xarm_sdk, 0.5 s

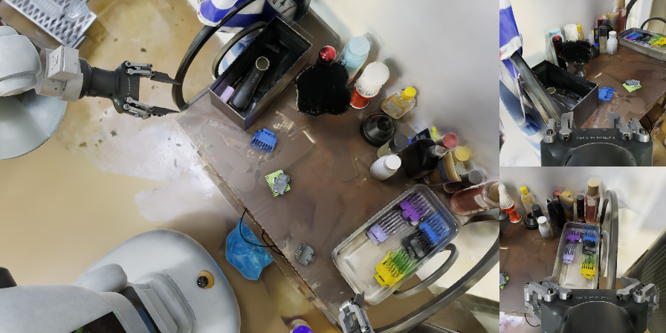R 427 -215 238, 57 9 -82, 15 -99 -1, 102. L 354 317 158, 67 -42 -61, -58 -81 -9, 55. Camera 306 -6 962, 11 15 -98, 82 -57 0
right.set_servo_cartesian([427.0, -215.5, 238.0, -179.4, -35.1, 8.0])
right.set_gripper_position(850)
left.set_servo_cartesian([354.4, 317.1, 157.6, -171.5, -52.2, -42.7])
left.set_gripper_position(461)

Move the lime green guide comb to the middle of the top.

left.set_servo_cartesian([363.8, 287.9, 145.1, -171.4, -50.4, -45.2])
left.set_gripper_position(456)
